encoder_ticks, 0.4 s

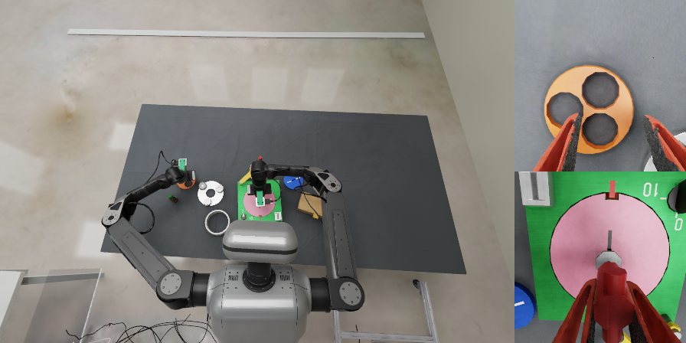R joints 32 175 -87 1 -91 -96, 385 7 137, -18 -1 -98, -9 100 0, 22. L joints -21 127 -79 34 65 -62, 498 389 59, 35 5 -94, 11 -99 -1, 50. Camera 78 5 1225, 37 1 -93, 3 -100 0
2412,4039,1055,2059,1008,951,22,1807,3488,1153,2440,2787,1341,50

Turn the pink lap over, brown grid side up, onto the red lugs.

2396,4044,1028,2053,1012,939,1,1807,3488,1153,2440,2787,1341,50
